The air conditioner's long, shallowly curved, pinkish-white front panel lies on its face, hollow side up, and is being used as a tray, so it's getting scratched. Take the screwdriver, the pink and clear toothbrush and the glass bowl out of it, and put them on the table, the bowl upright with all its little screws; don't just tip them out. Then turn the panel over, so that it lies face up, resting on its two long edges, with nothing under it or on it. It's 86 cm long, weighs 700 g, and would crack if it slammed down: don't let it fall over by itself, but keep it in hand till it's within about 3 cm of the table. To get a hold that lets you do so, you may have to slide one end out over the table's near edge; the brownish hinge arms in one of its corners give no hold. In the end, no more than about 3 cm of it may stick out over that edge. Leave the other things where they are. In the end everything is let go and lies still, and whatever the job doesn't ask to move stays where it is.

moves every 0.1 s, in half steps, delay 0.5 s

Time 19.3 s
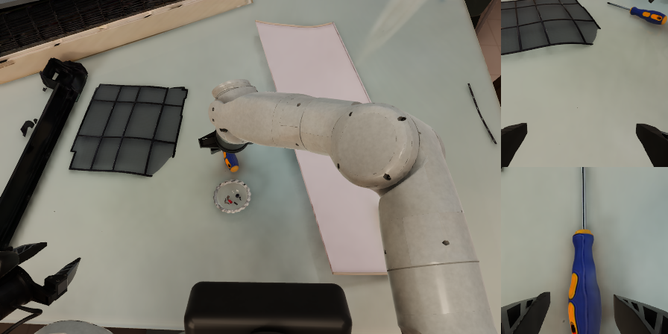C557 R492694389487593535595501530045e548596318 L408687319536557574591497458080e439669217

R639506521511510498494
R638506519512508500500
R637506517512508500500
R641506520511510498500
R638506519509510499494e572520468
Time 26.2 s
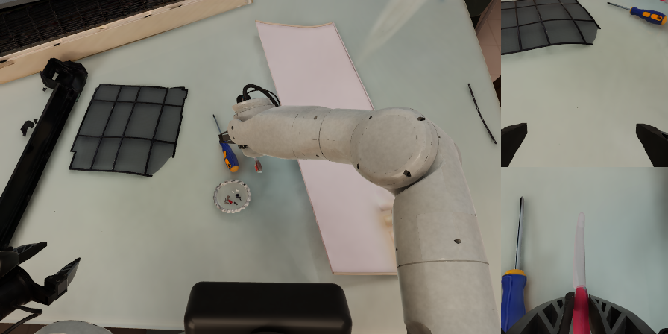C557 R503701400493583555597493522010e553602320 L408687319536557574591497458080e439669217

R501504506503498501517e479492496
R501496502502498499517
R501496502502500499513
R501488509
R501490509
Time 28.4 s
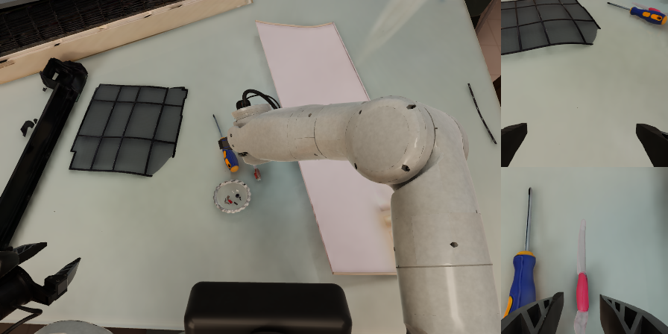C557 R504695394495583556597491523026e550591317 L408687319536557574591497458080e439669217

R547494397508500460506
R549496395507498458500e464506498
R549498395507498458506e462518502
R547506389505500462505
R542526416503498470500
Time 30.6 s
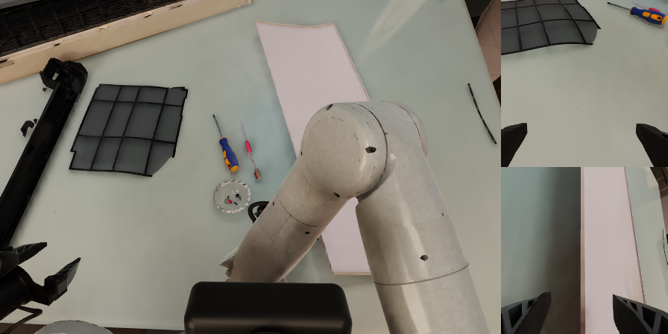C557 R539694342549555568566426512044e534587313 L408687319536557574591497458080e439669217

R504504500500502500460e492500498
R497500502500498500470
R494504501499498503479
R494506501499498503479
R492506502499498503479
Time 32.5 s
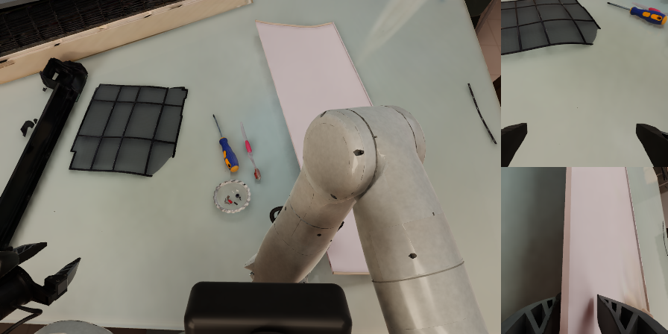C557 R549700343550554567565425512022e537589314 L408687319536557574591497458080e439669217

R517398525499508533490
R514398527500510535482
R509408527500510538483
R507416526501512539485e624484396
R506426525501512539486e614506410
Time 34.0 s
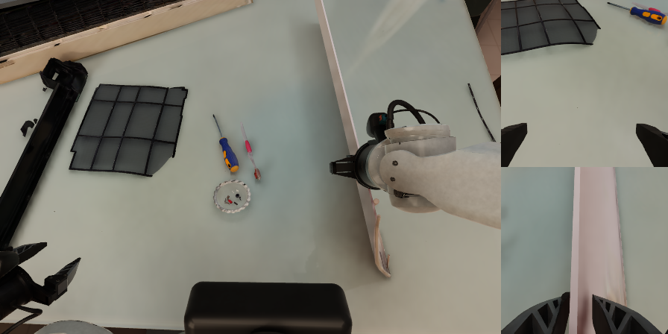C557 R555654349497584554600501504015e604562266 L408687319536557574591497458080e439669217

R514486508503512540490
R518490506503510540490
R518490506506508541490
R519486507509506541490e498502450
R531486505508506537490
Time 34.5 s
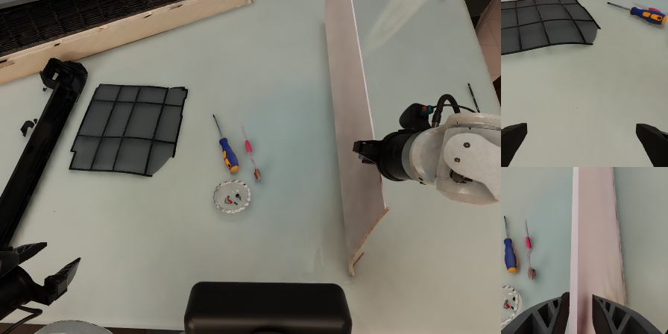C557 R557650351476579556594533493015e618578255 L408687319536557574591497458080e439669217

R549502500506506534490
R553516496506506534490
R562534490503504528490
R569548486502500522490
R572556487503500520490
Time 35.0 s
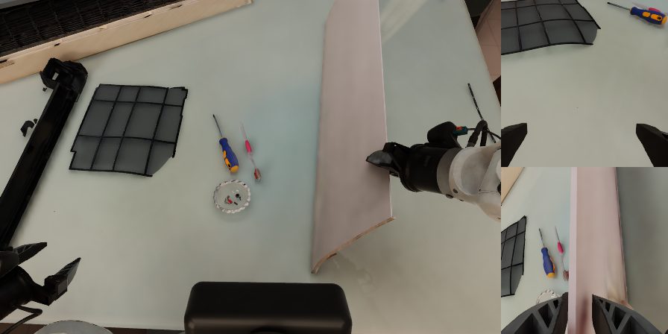C557 R561653350452566558575565487015e624593244 L408687319536557574591497458080e439669217

R570564488501500518490
R564570489501500518490
R561576489502500515490
R551578488500500512490
R546578491498502508490
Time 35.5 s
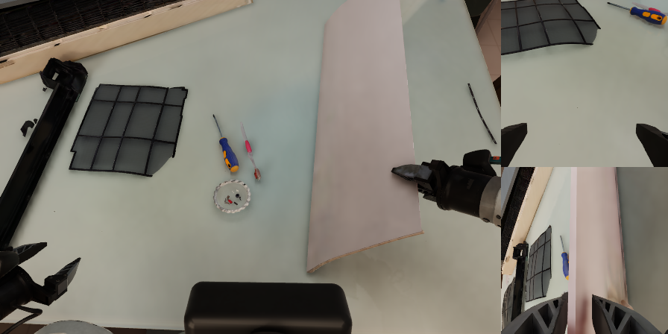C557 R575660347437549560555583490015e623590241 L408687319536557574591497458080e439669217

R536576494500502507490
R535580493
R529582490496500500485
R524578490496500500483
R520570490496500498481
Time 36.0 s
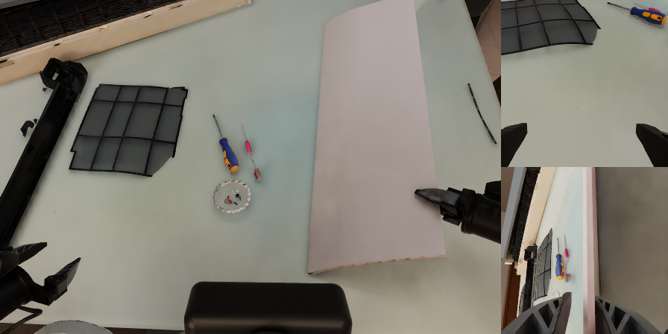C557 R590676344431538561543590493014e625601245 L408687319536557574591497458080e439669217

R517566490494500494479
R514558492492500484478
R511554491492500475476
R511544491491500470474
R513538490491500470471
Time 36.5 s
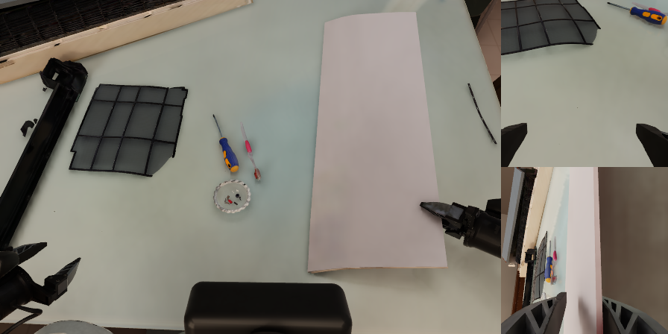C557 R598691343429534562539592494022e626614250 L408687319536557574591497458080e439669217

R512532493493500474469
R510528494494500478468
R509518495497500488467
R505508497499500494467
R505506497
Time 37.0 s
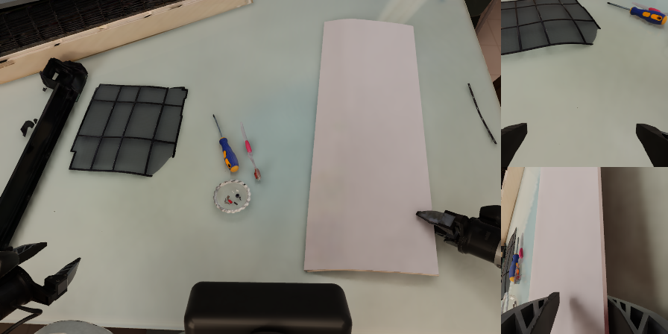C557 R600702343436547561553584490032e626616250 L408687319536557574591497458080e439669217

R505506497
R505506497
R505506497
R505506497
R505504497
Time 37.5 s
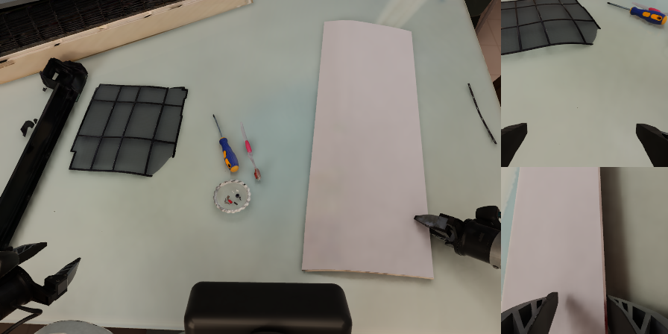C557 R601705342441555560562578489034e626614250 L408687319536557574591497458080e439669217

R503504498
R503502498
hold
hold
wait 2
R502498499500500500514
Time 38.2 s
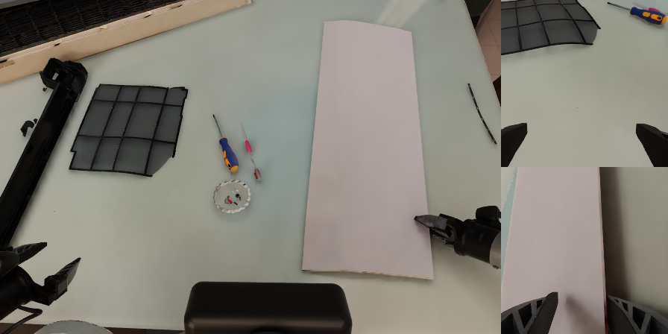C557 R601706342442556559562577488034e626614250 L408687319536557574591497458080e439669217

R503494501500500500508
R507492500501500502506
R508490502
R518486496
R526482489
R518464472
R505448457
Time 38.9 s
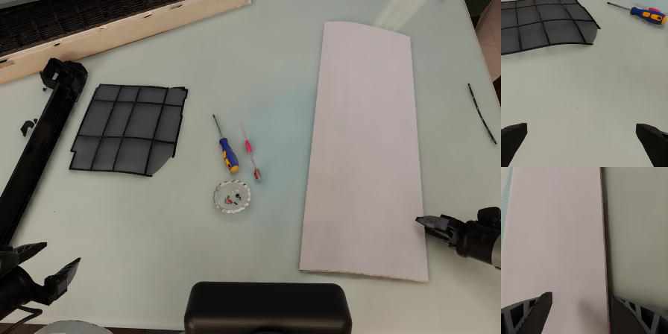C557 R603706341443557559563576487042e626613249 L408687319536557574591497458080e439669217

R495436449
R492432444
R490442457
R495454468
R494474487
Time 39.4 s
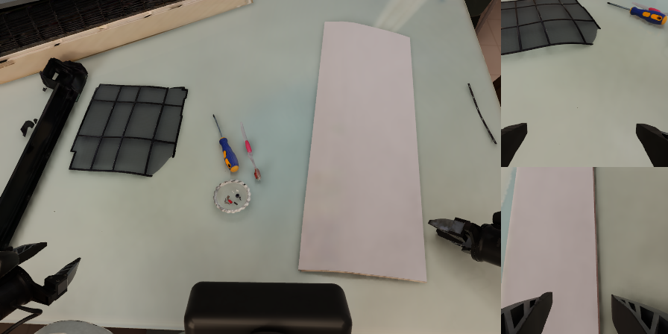C557 R607702337443557559563577488042e626608248 L408687319536557574591497458080e439669217

R495488499
R493492504
R493494504
R493494504
R493494504
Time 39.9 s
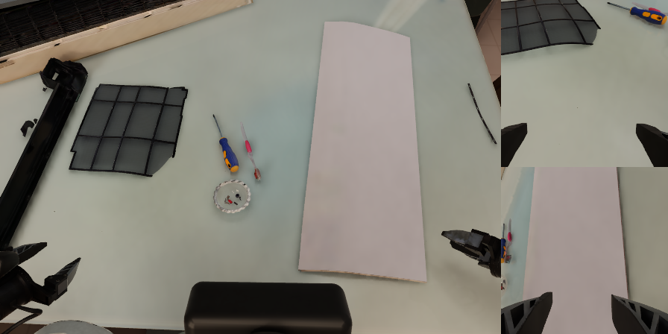C557 R607690325443557559563576487042e624592243 L408687319536557574591497458080e439669217

R493496504
R498498504
R498498504
hold
hold
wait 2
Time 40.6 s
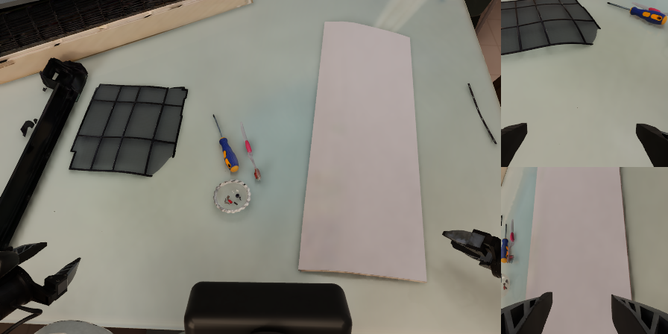C557 R606689325443557559563577488042e623591243 L408687319536557574591497458080e439669217

hold
hold
hold
hold
hold
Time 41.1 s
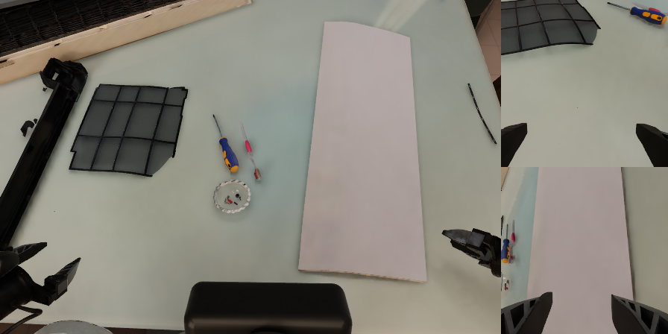C557 R606689326442556559563577488042e623591243 L408687319536557574591497458080e439669217

hold
hold
hold
hold
hold
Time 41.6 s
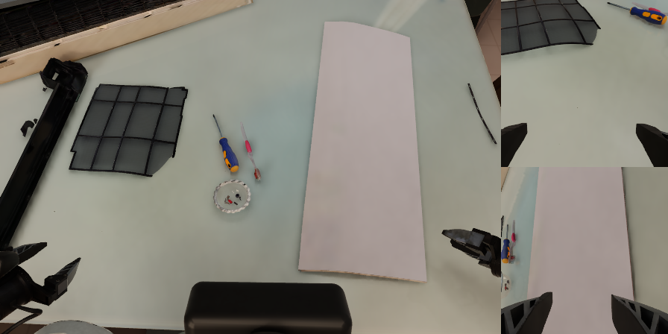C557 R606689326442556559563577488042e623591243 L408687319536557574591497458080e439669217

done
